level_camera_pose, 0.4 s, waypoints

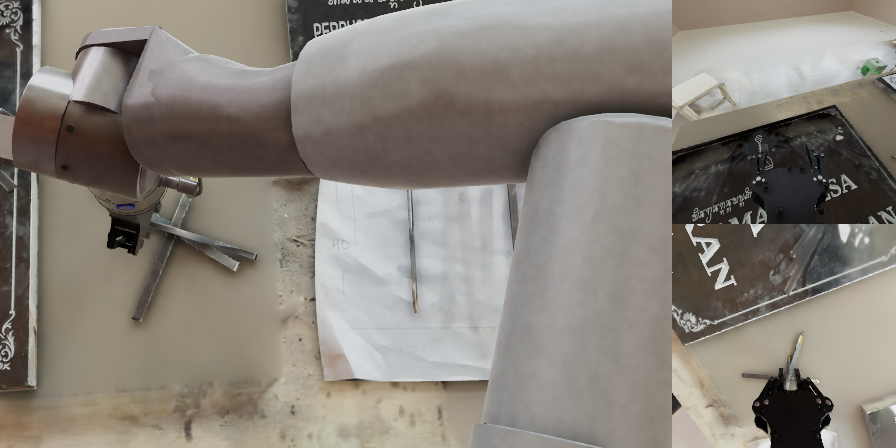R -173 729 190, -10 99 3, 28 0 96, 19. L -533 619 294, 16 57 81, 98 2 -21, 70. Camera 757, 1 97 25, 100 -1 0
R457682298490599503528500596019 L367655324516557581598502479070

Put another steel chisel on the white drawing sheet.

R457685297490599503528500596006
